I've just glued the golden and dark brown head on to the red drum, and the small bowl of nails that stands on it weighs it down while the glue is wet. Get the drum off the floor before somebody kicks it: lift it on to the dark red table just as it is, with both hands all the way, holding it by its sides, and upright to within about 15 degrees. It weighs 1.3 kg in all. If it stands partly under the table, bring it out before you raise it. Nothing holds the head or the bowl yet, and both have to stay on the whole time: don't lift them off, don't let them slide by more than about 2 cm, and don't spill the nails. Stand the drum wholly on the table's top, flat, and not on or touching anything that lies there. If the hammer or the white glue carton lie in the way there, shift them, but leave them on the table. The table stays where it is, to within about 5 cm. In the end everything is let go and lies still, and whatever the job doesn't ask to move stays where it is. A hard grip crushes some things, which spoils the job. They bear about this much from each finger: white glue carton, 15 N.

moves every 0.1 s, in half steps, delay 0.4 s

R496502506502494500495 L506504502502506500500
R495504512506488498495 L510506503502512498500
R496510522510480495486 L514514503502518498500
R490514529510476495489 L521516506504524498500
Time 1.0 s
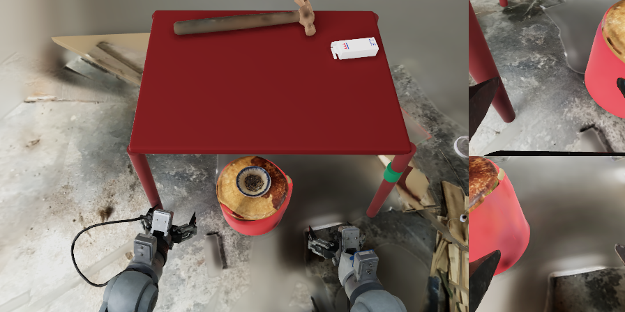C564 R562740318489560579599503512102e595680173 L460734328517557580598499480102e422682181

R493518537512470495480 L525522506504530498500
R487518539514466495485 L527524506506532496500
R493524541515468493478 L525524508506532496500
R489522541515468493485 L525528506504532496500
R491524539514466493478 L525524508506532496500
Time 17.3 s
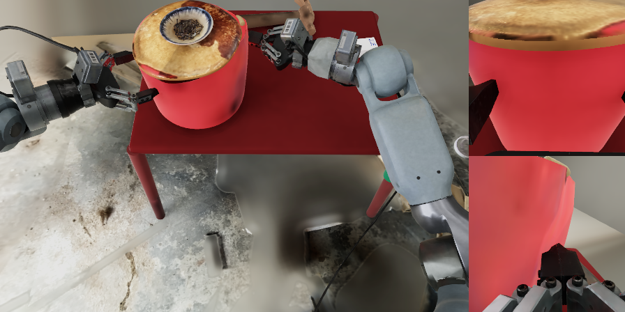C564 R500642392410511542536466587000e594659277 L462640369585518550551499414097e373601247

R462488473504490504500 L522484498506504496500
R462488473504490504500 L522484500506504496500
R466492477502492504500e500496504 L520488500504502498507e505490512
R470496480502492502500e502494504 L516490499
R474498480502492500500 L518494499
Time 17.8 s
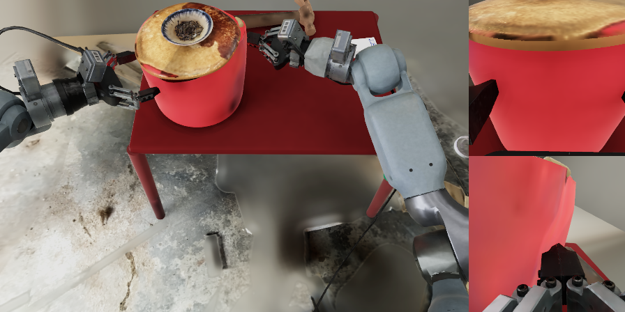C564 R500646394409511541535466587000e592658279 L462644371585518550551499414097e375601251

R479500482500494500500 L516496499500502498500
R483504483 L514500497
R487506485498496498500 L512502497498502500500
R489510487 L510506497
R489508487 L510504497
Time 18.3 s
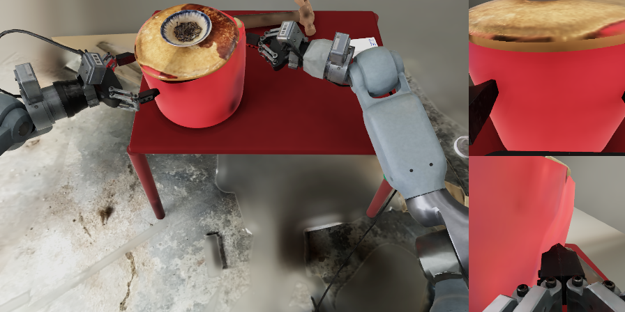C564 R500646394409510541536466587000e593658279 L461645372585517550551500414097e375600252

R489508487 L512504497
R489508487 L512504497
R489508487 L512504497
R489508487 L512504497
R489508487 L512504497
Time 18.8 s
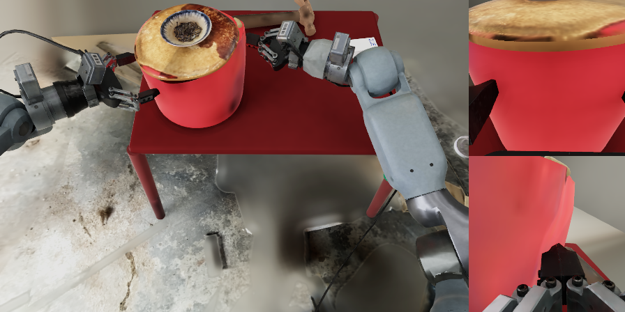C564 R500646394409510541536466587000e593657279 L461645371585517550551499414097e375600251

R489508487 L512504497
R489508487 L512504497
R489508487 L512504497
R489508487 L512504497
R489508487 L512504497
R489508487 L512504497
R489508487 L512504497
R496502494500498500500 L502500498
R504496504 L494496498500500500500
R517494509 L483494491
R525492516 L475492484
R542484519 L464484469500500500514
R554476518 L457476457500500500508
R555470516 L459472459502500500506
R537480511 L478480474
R549468506500502500540 L473468458
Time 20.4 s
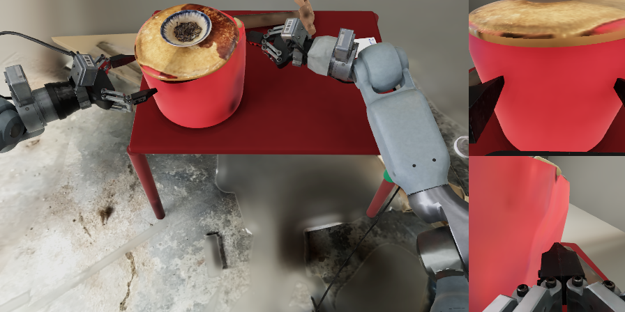C564 R502646395409511539534466588000e594655280 L457644369585517550551499414095e374601248

R570454503500502500540 L461452435
R559460506502504500540 L471458456
R522484504502502500540 L497476486
R498500500500500500540 L506494498
R498500500500500500540
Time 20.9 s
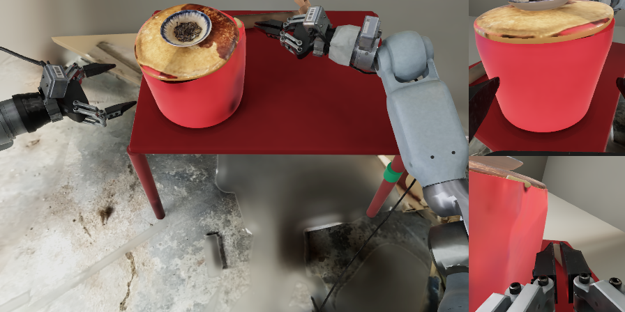C564 R513640397409511539534466588017e597652281 L447638358585518550551499414101e370606235

R500500500500500500535
R500500500500500500521
R500500500500500500510
hold
hold
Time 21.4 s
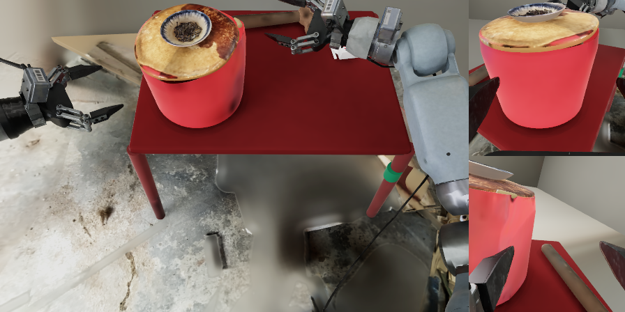C564 R519636398409510541535466587086e600650281 L445634355585517550551499414101e369609228

hold
hold
hold
hold
hold
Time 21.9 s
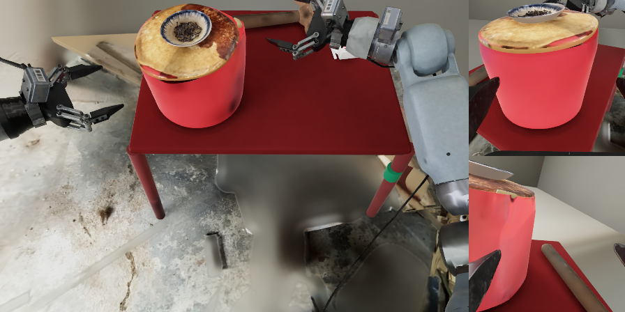C564 R519636398409510541535466587101e600650281 L445634354585517550551499414101e369609228

hold
hold
hold
hold
hold
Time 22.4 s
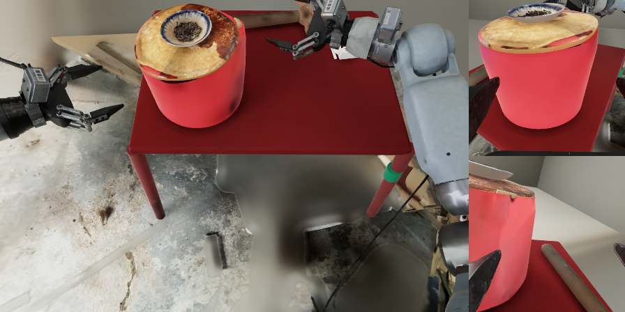C564 R519636398409510541535466587101e600650281 L445634354585517550551499414101e369609228

hold
hold
hold
hold
hold
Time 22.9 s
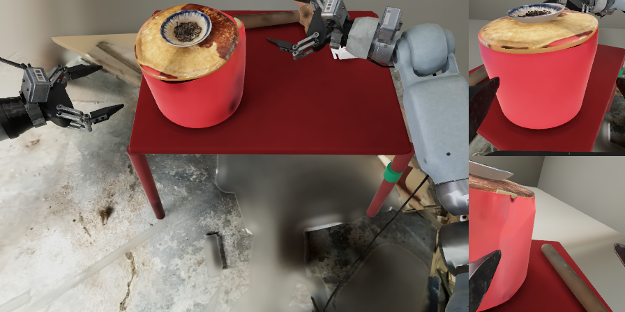C564 R519636398409510541535466587101e600650281 L445634354585517550551499414101e369609228

done
